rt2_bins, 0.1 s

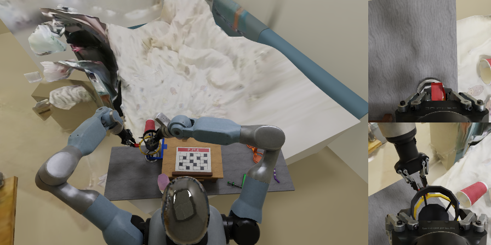R 472 163 327, 29 55 -79, 84 -55 -7, 87. L 496 282 210, -2 -27 -96, 100 -8 0, 22. Camera -92 0 1296, 56 -2 -83, -5 -100 -2

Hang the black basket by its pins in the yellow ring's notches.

0 132 133 123 122 125 126 142 128 128 128 128 128 128 255
